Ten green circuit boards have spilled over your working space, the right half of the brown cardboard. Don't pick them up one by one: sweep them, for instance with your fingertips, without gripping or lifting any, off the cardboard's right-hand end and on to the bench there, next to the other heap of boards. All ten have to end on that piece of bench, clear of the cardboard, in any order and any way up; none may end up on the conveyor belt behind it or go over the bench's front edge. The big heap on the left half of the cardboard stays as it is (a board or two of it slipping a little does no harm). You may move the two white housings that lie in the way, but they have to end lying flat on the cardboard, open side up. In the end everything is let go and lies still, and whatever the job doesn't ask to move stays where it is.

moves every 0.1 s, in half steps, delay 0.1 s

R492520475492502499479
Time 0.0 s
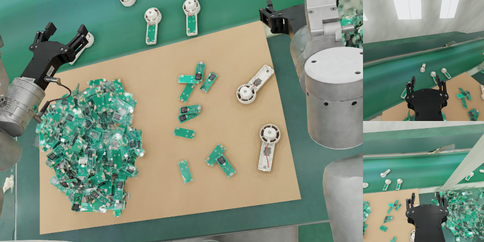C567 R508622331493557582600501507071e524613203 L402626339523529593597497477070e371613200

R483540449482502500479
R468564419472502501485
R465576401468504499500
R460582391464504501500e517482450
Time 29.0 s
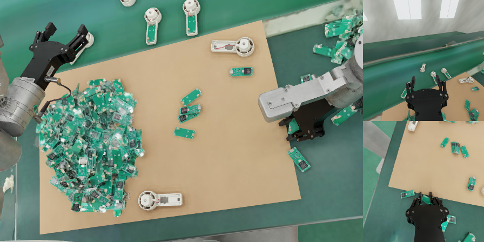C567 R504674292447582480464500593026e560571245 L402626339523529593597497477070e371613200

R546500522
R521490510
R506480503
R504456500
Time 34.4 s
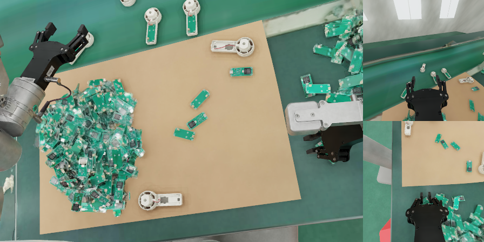C567 R511665282444583494489500599018e569564224 L402626339523529593597497477070e371613200

hold
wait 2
R470500501500492500500
R440502502500484500500
R398500504500474502500
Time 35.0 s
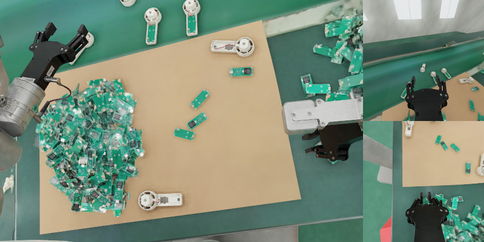C567 R507664282445583492485500599018e568566226 L402626339523529593597497477070e371613200

R376502504500468502500
R362500505500466504500
R362498505500466504500
R364498507500466502500
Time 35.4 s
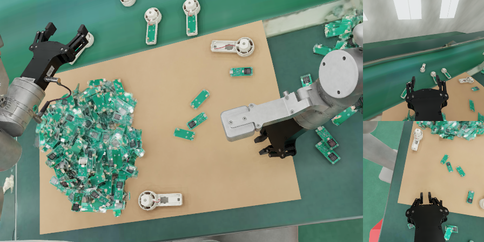C567 R486665282448583481466501594018e562574236 L402626339523529593597497477070e371613200

R366500507500468502500
R364500507502468502500
R366500505502466502500
R364504505500466502500
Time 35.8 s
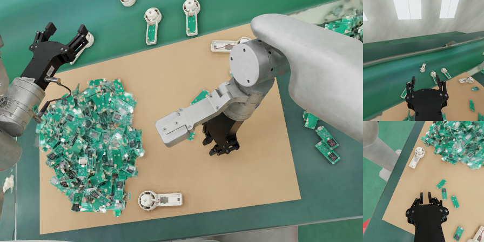C567 R461665283453583470446501584018e548583252 L402626339523529593597497477070e371613200

R366512507500466502500
R408530503500474502500e404506563
R450546501502482502500e432498543
R491540507502492498500
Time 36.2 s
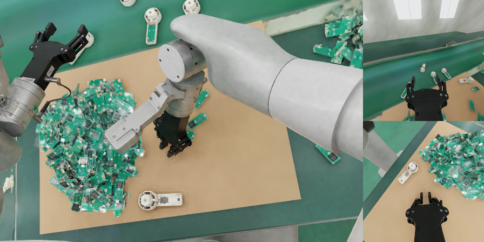C567 R440670284459582461431500572018e529587265 L402626339523529593597497477070e371613200

R499522506
R516510519500502500500
R529504529500506500500e509480509
R553504549500516498500e525474506
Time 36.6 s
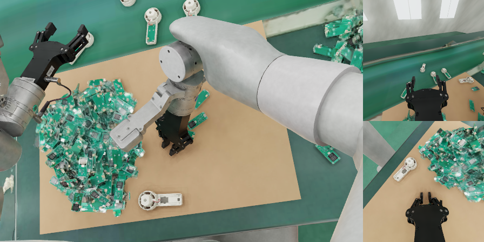C567 R440673286459582460430500571018e526586267 L402626339523529593597497477070e371613200

R570504564502522496500
R578506565502526498500
R578506559502528498500
R581504555502532498500
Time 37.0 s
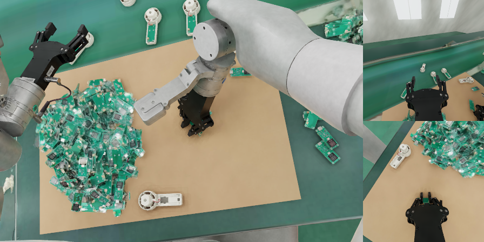C567 R452673297454582467441500581018e532583266 L402626339523529593597497477070e371613200

R585504550500536498500
R586506542500536500500
R590508538500536498500
R597510531500522496500e534482481
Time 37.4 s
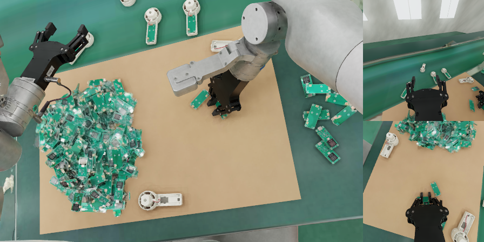C567 R467673307447582479461499592018e541581262 L402626339523529593597497477070e371613200

R603510528500506496500
R500500500500500500500
R500500500500500500500
R483498488500490504500
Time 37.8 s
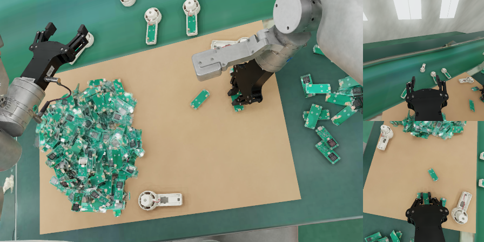C567 R474672310446582481466499594017e544579259 L402626339523529593597497477070e371613200

R514504499
hold
R496484498
R492470497
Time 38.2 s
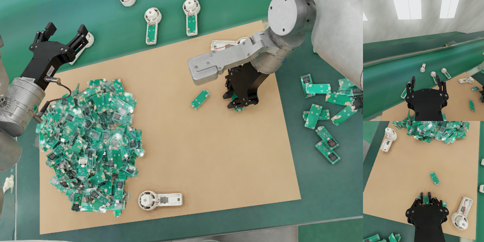C567 R474671309446582480464499593017e544579260 L402626339523529593597497477070e371613200

R521456508502500500500
R552450519504502500500
R583468532506504499500
R596488535
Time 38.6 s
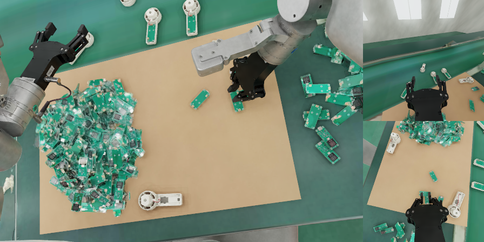C567 R479664310446582481464498593017e548575258 L402626339523529593597497477070e371613200

R585500530502502498500e508480503
R563500524e505480508
R532500515
R513500507
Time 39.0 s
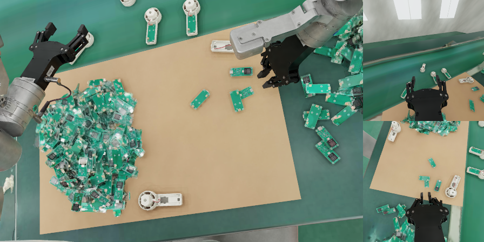C567 R494663315446582482465497594017e550572258 L402626339523529593597497477070e371613200

hold
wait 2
R466504497502510500500
R436504498502520498500
R401506489500528500500
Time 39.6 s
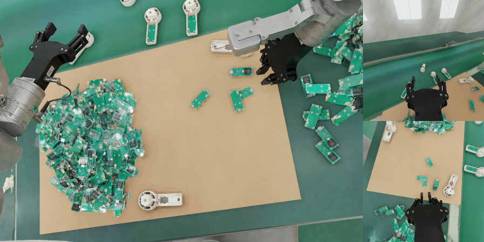C567 R490663317446583486470496595017e550572258 L402626339523529593597497477070e371613200

R381508491502534500500
R368510486502536502500
R364508485500536502500
R364512483500536502500
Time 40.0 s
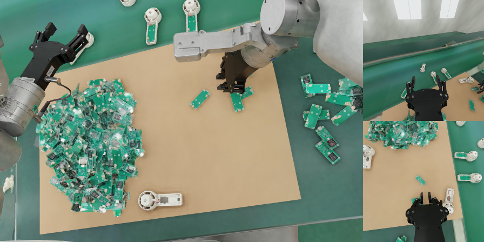C567 R468665317445584503497494600017e549576257 L402626339523529593597497477070e371613200

R362516485500534502500
R404536483500524502500
R444550485500516504500e462556485
R487546489498510500500e480536484
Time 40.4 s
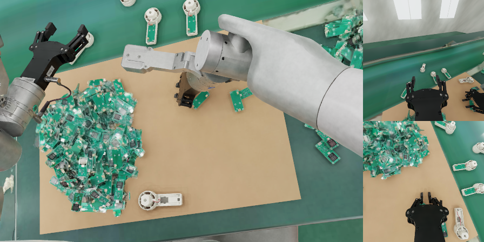C567 R446669316446583516518493598017e541585258 L402626339523529593597497477070e371613200

R499530490
R522514494498498500500
R541510490498494500500
R569510487496494498500
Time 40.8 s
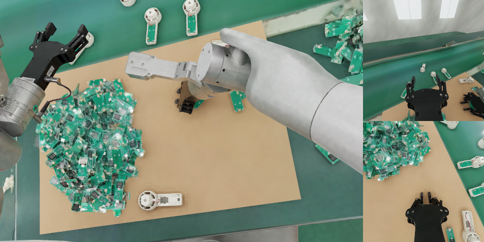C567 R447673314445582516519494598017e540588255 L402626339523529593597497477070e371613200

R585510486496494498500
R593510487496494496500
R595508487494496497500
R595508489494496497500
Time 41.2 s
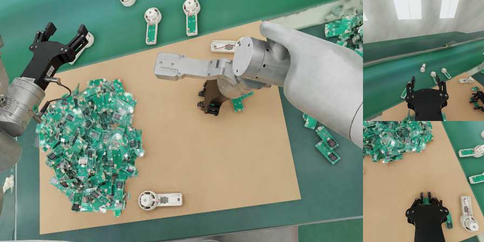C567 R462673311444582509513498599017e548583251 L402626339523529593597497477070e371613200

R596508491
R594508491498498496500
R593508489
R594508491e529486465
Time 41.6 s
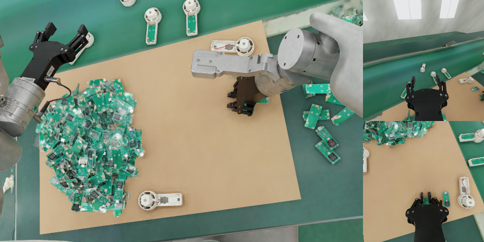C567 R479673309443582506510500599017e555579246 L402626339523529593597497477070e371613200

R594506491500500496500e527488465
R591508489
R589510490
R589510490
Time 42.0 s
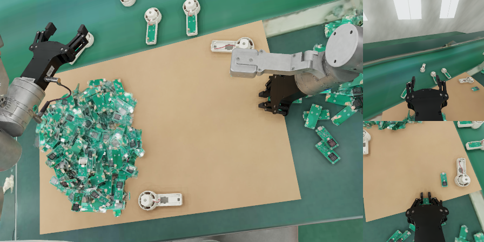C567 R493673308444582506509499600017e559576242 L402626339523529593597497477070e371613200

R589512488
R577510489500500498500
R565508490
R537496492
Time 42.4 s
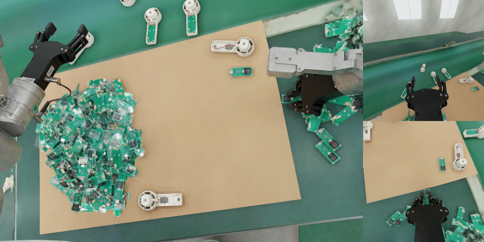C567 R506674307443582506508499600017e562574238 L402626339523529593597497477070e371613200

R512484495
R496454498
R490430503
R499452506
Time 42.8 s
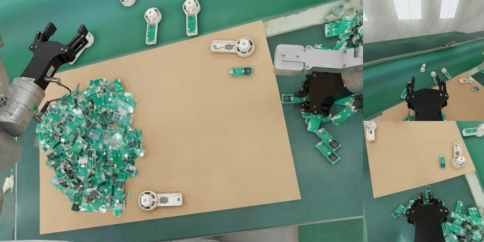C567 R508668305444583505509500600017e563571236 L402626339523529593597497477070e371613200

R502482504
hold
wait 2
R473500517500506498500
R449502531500510498500
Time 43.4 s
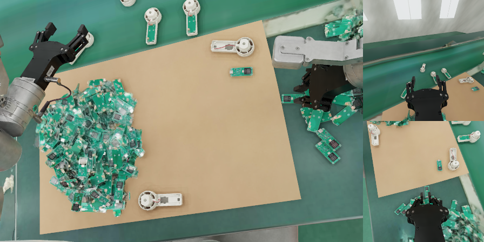C567 R508665307446584507512500599017e564570237 L402626339523529593597497477070e371613200

R408500549504512502500
R393502558504516502500
R381500559504516502500
R381500561504516502500
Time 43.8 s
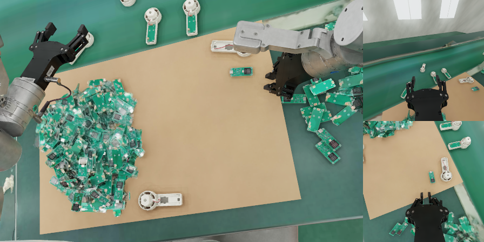C567 R490665318448584515523497597017e558575244 L402626339523529593597497477070e371613200

R379504562504516502500
R381508561504516502500
R415526540504510502500e441550530
R450544519502506502500e455544510
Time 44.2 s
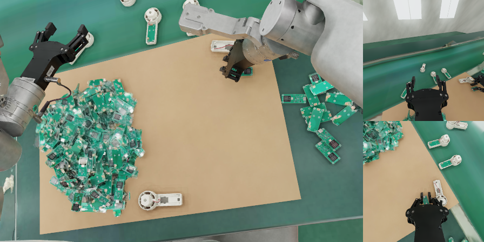C567 R471667329449583523533494594017e549582252 L402626339523529593597497477070e371613200

R486544499498508500500
R495526494
R521514490500514500500
R537510484500524500500
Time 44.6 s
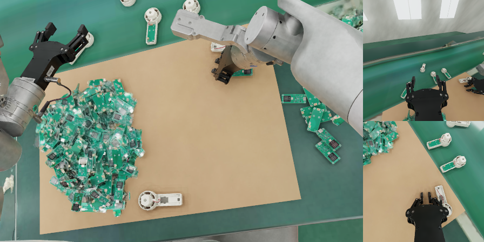C567 R468672330451583527539494592017e546587250 L402626339523529593597497477070e371613200

R557512466498528500500
R568512455496526500500
R576512449496514500500
R576512449
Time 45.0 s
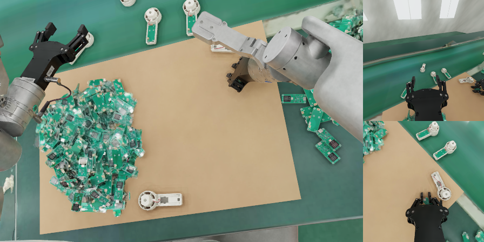C567 R478673325454582534553495585017e551587242 L402626339523529593597497477070e371613200

R576512451496498498500
R576510451492498501500
R578510452492480501500
R578510454494462501500
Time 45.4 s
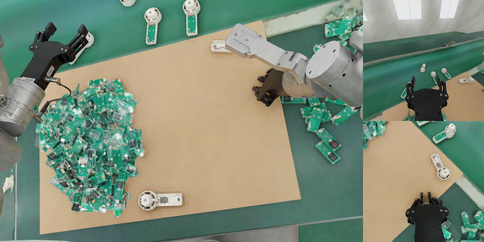C567 R491673316451582529549498587017e559582235 L402626339523529593597497477070e371613200

R587510468498454496500
R592512473499452494500
R579508485500460496500
R566506492498470496500
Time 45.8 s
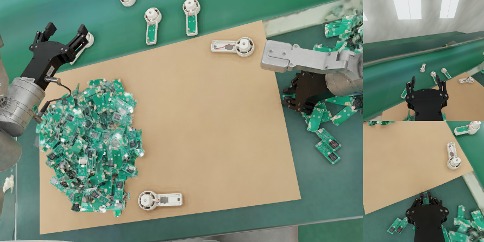C567 R505674309444582511518500598017e561577236 L402626339523529593597497477070e371613200

R532494499500490496500
R506482503500504496500
R492454501500506500500
R490432503502506500500e520478474
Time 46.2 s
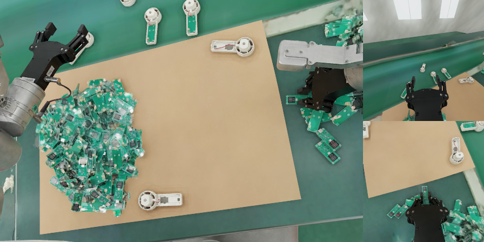C567 R509670308445583506512501599017e562575236 L402626339523529593597497477070e371613200

R498454504e512488479
R500486498
R501504494
hold
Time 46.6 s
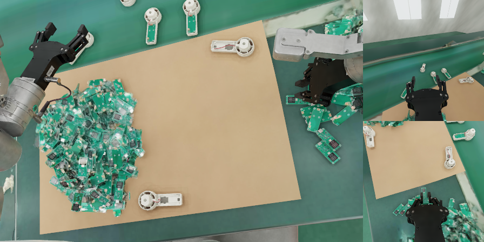C567 R509664309445583508513499599017e564573234 L402626339523529593597497477070e371613200

hold
R508478495498500500512
R515452493500500500512
R524420494502502500540
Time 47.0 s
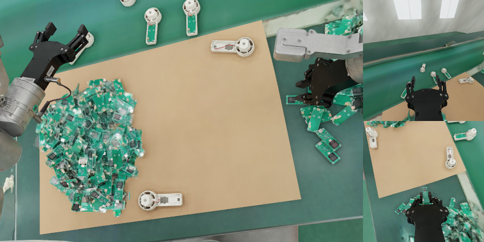C567 R510661307445583507513501599023e565571232 L402626339523529593597497477070e371613200

R529404491502502500540
R528418495502500500533
R522438496502500500515
R510468499500500500505
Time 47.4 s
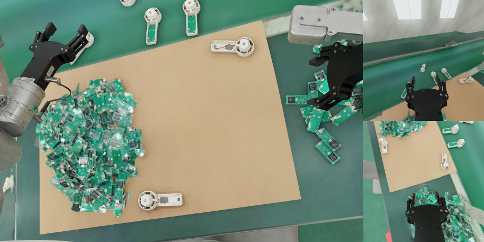C567 R514646305445583507513500599068e569563227 L402626339523529593597497477070e371613200

R506488501
hold
hold
hold
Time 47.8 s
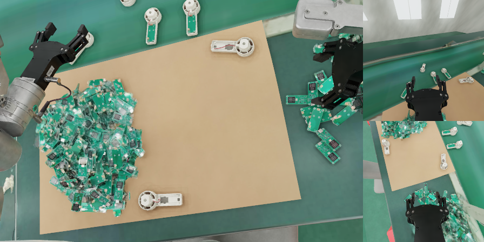C567 R515643305445583507513500599070e569562226 L402626339523529593597497477070e371613200

hold
hold
hold
hold
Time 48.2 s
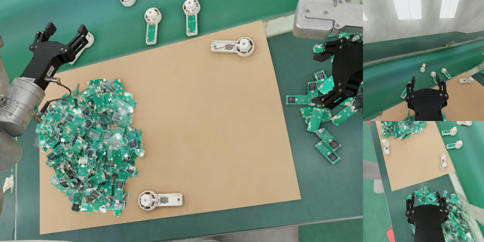C567 R515643305445583507514500599070e569562226 L402626339523529593597497477070e371613200

hold
hold
hold
hold
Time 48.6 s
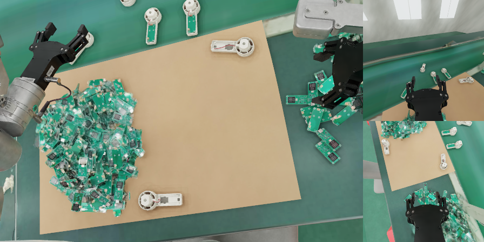C567 R515643305445583507514500599070e569562226 L402626339523529593597497477070e371613200

hold
hold
hold
hold
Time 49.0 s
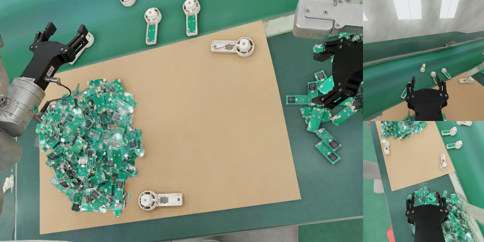C567 R515643305445583507514500599070e569562226 L402626339523529593597497477070e371613200

done
